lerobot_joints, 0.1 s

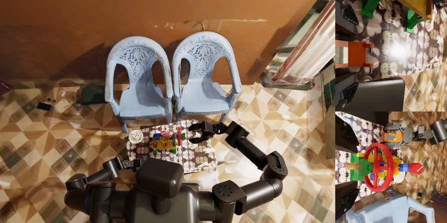R joints -51 -67 73 -100 -35 0 50, 404 -156 257, 1 77 -64, 100 4 7, 55. L joints -12 52 -65 -86 12 -8 -28, 232 105 13, 8 -74 -67, -99 -11 0, 73. Camera 35 -27 1405, 43 2 -90, 2 -100 -1
{"right_j1.pos": -51.3, "right_j2.pos": -67.3, "right_j3.pos": 73.0, "right_j4.pos": -100.1, "right_j5.pos": -34.7, "right_j6.pos": 0.2, "right_j7.pos": 50.0, "right_grip.pos": 67, "left_j1.pos": -11.7, "left_j2.pos": 51.8, "left_j3.pos": -65.1, "left_j4.pos": -86.4, "left_j5.pos": 12.5, "left_j6.pos": -7.6, "left_j7.pos": -27.5, "left_grip.pos": 89}

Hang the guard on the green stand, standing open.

{"right_j1.pos": -51.3, "right_j2.pos": -67.3, "right_j3.pos": 73.0, "right_j4.pos": -100.1, "right_j5.pos": -34.7, "right_j6.pos": 0.2, "right_j7.pos": 50.0, "right_grip.pos": 67, "left_j1.pos": -11.7, "left_j2.pos": 51.5, "left_j3.pos": -65.2, "left_j4.pos": -86.1, "left_j5.pos": 11.9, "left_j6.pos": -7.6, "left_j7.pos": -27.1, "left_grip.pos": 39}
